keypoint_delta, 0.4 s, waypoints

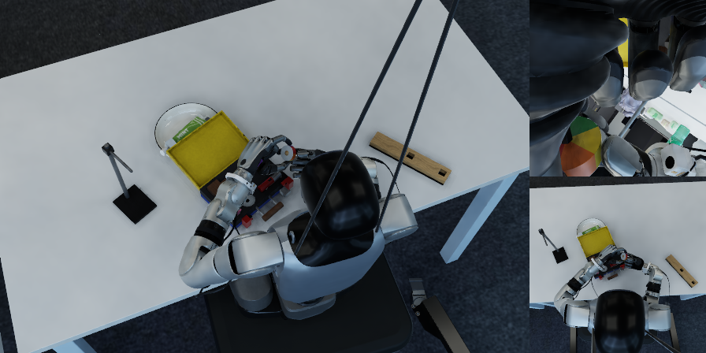R 60 1150 736, -55 -83 0, -76 50 41, 48, tips -38 65 133, -36 126 131, -32 75 77, -47 78 73, -57 80 60. L 52 1144 736, 94 31 15, 6 -57 82, 35, tips 12 73 133, 10 122 131, 14 82 77, 29 84 75, 42 84 66. Camera 1305, 0 86 51, 100 0 0

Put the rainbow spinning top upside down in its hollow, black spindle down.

R518526504498502482493505491t500500500i500500500l500500500 L488496493484560462485516517t500500500l500500500
